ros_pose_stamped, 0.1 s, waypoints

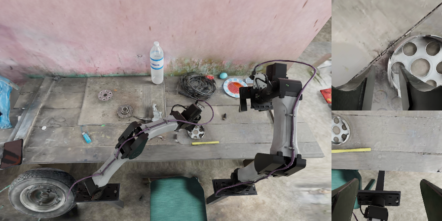R 275 -381 301, 44 1 -90, 2 -100 -1, 87. L 348 -147 27, 47 -41 -78, -66 -75 -1, 34. Camera -160 27 977, 54 -3 -84, -4 -100 1
right_pose: {position: {x: 0.2754, y: -0.3813, z: 0.3009}, orientation: {x: -0.974, y: -0.007, z: -0.228, w: 0.004}}
right_gripper: {position: 0.0870}
left_pose: {position: {x: 0.3478, y: -0.1475, z: 0.0268}, orientation: {x: 0.881, y: -0.336, z: 0.312, w: 0.113}}
left_gripper: {position: 0.0340}

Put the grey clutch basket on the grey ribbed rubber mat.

right_pose: {position: {x: 0.2753, y: -0.3812, z: 0.3011}, orientation: {x: -0.974, y: -0.007, z: -0.228, w: 0.004}}
left_pose: {position: {x: 0.3476, y: -0.1493, z: 0.0249}, orientation: {x: 0.882, y: -0.334, z: 0.312, w: 0.115}}
left_gripper: {position: 0.0287}
